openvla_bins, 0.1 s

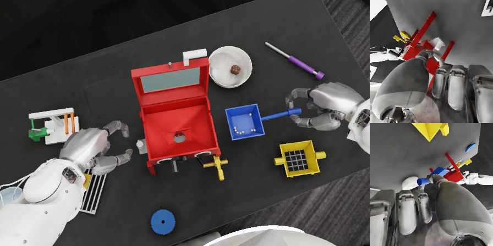R 264 -27 904, -58 28 77, 10 96 -27, 14, tips -48 -84 195, -43 -102 194, -24 -75 100, -4 -78 94, 14 -85 84. L -140 50 877, 59 7 80, -26 -93 27, 30, tips -47 77 197, -46 116 197, -22 76 100, -2 78 94, 15 87 84. Camera 964, 0 -31 -95

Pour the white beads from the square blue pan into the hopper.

128 122 111 128 128 128 0 128 128 128 128 128 128 128 128 128 128 128 128 128 128 128 128 128 128 128 128 128 85 128 128 128 128 128 128 128 128 128 128 128 128 128 128 128
